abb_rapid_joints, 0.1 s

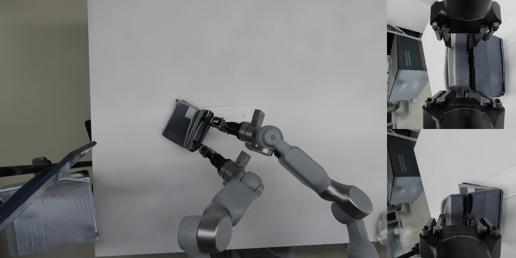R joints -6 88 -37 54 146 -20 37, 653 225 164, 32 72 -61, -30 -53 -79, 41. L joints -44 -78 123 -100 -142 22 -67, 569 270 171, 57 57 -60, -30 -53 -79, 14. Camera 521 280 1484, 8 0 -100, -6 -100 0
T_ROB_R: MoveAbsJ [-6.1,87.8,-37.3,53.9,145.9,-20.0,36.7], vmax, fine, tool0;
T_ROB_R: g_MoveTo 40.9;
T_ROB_L: MoveAbsJ [-44.1,-78.5,123.5,-100.0,-142.3,22.3,-66.9], vmax, fine, tool0;
T_ROB_L: g_MoveTo 13.8;

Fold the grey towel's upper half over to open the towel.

T_ROB_R: MoveAbsJ [-5.7,87.7,-38.0,53.8,146.3,-19.8,36.5], vmax, fine, tool0;
T_ROB_R: g_MoveTo 40.0;
T_ROB_L: MoveAbsJ [-43.7,-77.5,122.8,-100.0,-142.2,22.9,-67.8], vmax, fine, tool0;
T_ROB_L: g_MoveTo 0.0;
